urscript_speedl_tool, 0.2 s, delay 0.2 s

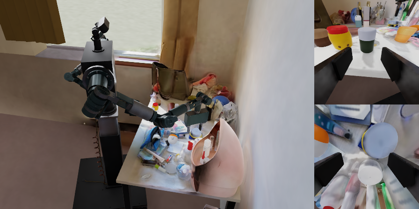R 251 1074 1267, -2 100 4, 95 1 32, 79. L -89 1138 1572, 95 27 -13, -13 0 -99, 50. Camera 1162, 0 56 83, 100 0 0

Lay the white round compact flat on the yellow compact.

speedl(in_tool([0.038, -0.277, -0.084, -0.01, 0.50, 0.03]), a=5) # right
rq_move(0) # right
speedl(in_tool([0.000, 0.000, 0.000, 0.00, 0.00, 0.00]), a=5) # left
rq_move(99) # left
